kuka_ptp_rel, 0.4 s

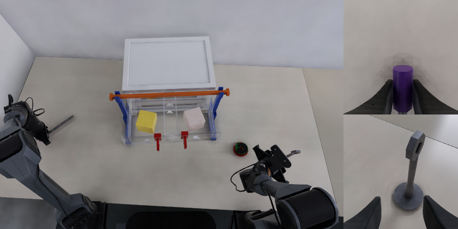R joints 14 89 -12 88 -53 -21, 227 -405 92, 47 -69 -54, -82 -57 1, 43. L joints 34 121 -78 9 52 -104, 290 560 33, -8 10 -99, 69 72 2, 19. Camera 10 -6 937, 41 2 -91, 5 -100 0

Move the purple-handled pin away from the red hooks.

R: GRIP(42.3)
L: PTP_REL {A1 0.44, A2 3.59, A3 -1.22, A4 -0.11, A5 -1.99, A6 -2.35}
L: GRIP(0.0)
